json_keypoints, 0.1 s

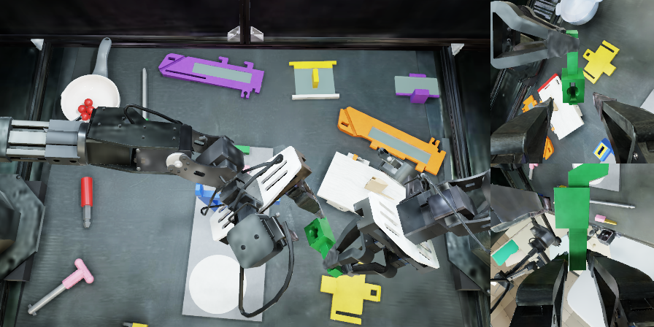R -86 -133 248, -25 72 -65, -25 -69 -68, 18. L -29 -94 243, -26 -70 -67, -49 69 -53, 42. Camera -173 -23 868, 35 2 -94, 2 -100 -1
{"right": {"points": [-55.9, -219.8, 325.3, -81.0, -120.2, 260.5, -90.4, -146.3, 235.0]}, "left": {"points": [1.7, -10.4, 323.3, -44.5, -72.4, 226.5, -13.7, -115.5, 259.4]}}

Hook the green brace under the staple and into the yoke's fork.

{"right": {"points": [-55.1, -220.4, 322.8, -82.3, -127.2, 251.6, -87.1, -141.1, 238.1]}, "left": {"points": [1.8, -8.6, 327.8, -44.5, -71.3, 231.4, -13.6, -114.2, 264.6]}}
